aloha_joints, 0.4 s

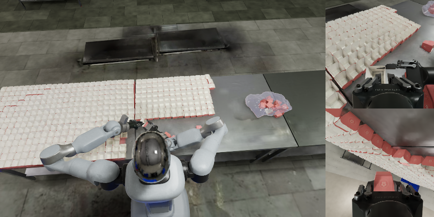R joints 0 58 -94 109 -133 -7 -52, 462 73 149, 74 63 -24, -67 65 -35, 47. L joints 3 -18 56 -122 -84 30 -6, 444 86 200, 44 -59 -68, -72 -68 12, 16. Camera -186 -28 1428, 52 -4 -85, -7 -100 0
[0.059, -0.316, 0.983, -2.124, -1.462, 0.531, -0.111, 0.16, -0.007, 1.012, -1.640, 1.899, -2.326, -0.123, -0.911, 0.46]

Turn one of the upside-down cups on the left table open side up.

[0.046, -0.316, 0.998, -2.124, -1.465, 0.528, -0.112, 0.15, -0.015, 1.008, -1.638, 1.896, -2.338, -0.116, -0.916, 0.43]
